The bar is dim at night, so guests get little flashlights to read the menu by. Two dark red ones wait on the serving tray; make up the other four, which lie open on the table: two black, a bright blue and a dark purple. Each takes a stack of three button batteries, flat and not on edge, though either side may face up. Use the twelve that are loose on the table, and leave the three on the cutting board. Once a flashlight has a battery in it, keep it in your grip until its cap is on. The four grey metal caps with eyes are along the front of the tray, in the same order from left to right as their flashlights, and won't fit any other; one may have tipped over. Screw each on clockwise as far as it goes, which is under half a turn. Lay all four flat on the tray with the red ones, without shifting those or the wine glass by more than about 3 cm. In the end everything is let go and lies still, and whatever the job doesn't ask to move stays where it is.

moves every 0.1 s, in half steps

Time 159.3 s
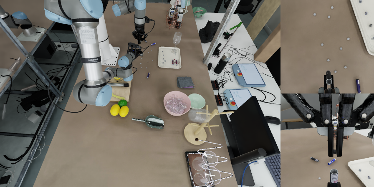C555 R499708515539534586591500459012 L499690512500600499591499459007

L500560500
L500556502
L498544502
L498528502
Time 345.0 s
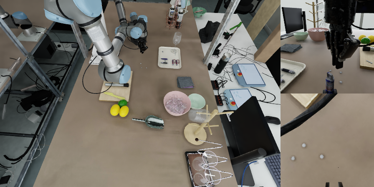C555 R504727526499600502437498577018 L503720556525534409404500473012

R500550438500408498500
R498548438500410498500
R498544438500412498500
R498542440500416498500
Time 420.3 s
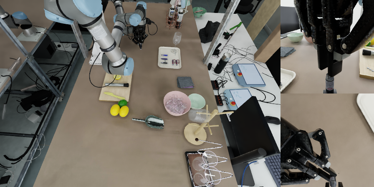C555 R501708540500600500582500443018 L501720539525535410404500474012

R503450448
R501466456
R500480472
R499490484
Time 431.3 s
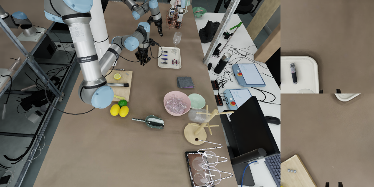C555 R505704463500600500582500443018 L553717585534594496511500599024

L458418617
L456416619
L451408632
L445400642
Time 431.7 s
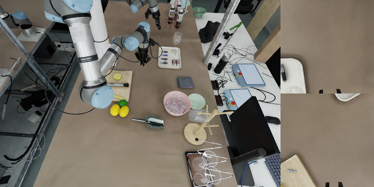C555 R505704463500600500582500443018 L547707599534594496511500599024

L457422613
L456420615
L456416619
L464434595
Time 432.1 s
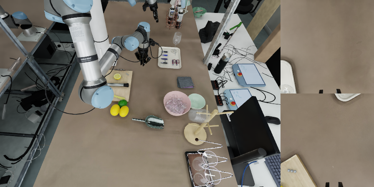C555 R505704463500600500582500443018 L542699612534594496511500599024

L474452568
L487470541
L493484520
L499492510
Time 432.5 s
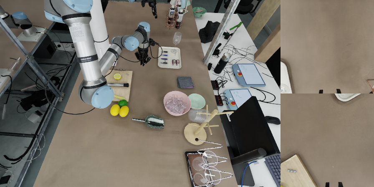C555 R505704463500600500582500443018 L539693620534594496511500599024

L500496506
hold
hold
L502502498
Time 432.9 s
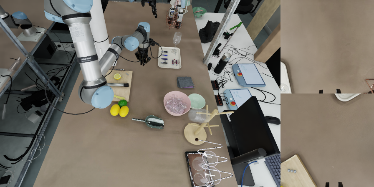C555 R505704463500600500582500443018 L539692621534594497510500599024

L502502496
L502502496
L502502496
hold
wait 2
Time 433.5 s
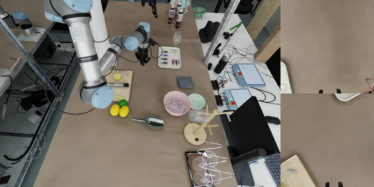C555 R505704463500600500582500443018 L540693621534594497510500599024

hold
hold
hold
hold
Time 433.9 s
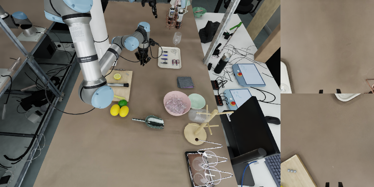C555 R505704463500600500582500443018 L539693620534594497510500599024

hold
hold
hold
hold
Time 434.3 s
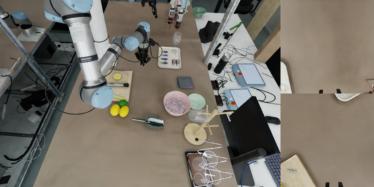C555 R505704463500600500582500443018 L539693620534594497510500599024

hold
hold
hold
hold
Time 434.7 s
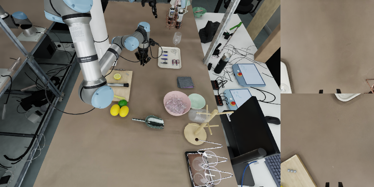C555 R505704463500600500582500443018 L539693620534594497510500599024

done
